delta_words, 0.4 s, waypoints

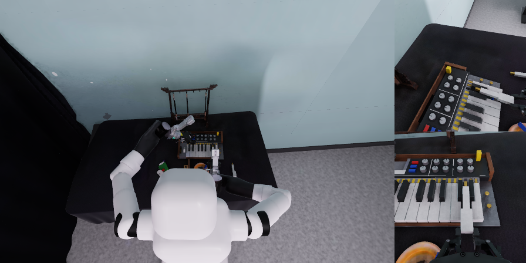R 90 1201 599, 1 56 83, 100 2 -2, 19. L -36 1124 715, 67 70 23, 32 0 -95, 29. Camera 1257, -1 82 57, 100 1 0

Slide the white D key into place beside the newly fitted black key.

R right 1 down 20 away 11 tipright 1 close 19 L right 0 tipaway 0 open 1
